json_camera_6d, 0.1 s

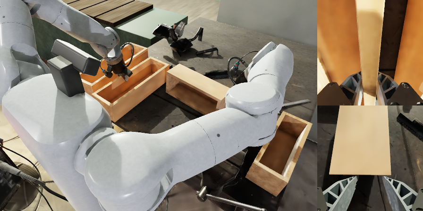R 299 -47 895, -22 37 90, 68 -60 41, 40. L -159 -128 1059, 21 51 84, -78 -43 45, 14. Camera 706, 0 -73 -68
{"right": {"position": [0.299, -0.047, 0.895], "rotation": [-0.698, -0.705, 0.122, 0.682, -0.604, 0.412], "gripper": 0.040}, "left": {"position": [-0.159, -0.128, 1.059], "rotation": [-0.591, 0.746, -0.307, -0.780, -0.432, 0.453], "gripper": 0.014}}

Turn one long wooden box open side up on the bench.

{"right": {"position": [0.299, -0.046, 0.895], "rotation": [-0.698, -0.706, 0.123, 0.683, -0.603, 0.412], "gripper": 0.040}, "left": {"position": [-0.157, -0.129, 1.060], "rotation": [-0.591, 0.747, -0.306, -0.780, -0.431, 0.454], "gripper": 0.000}}
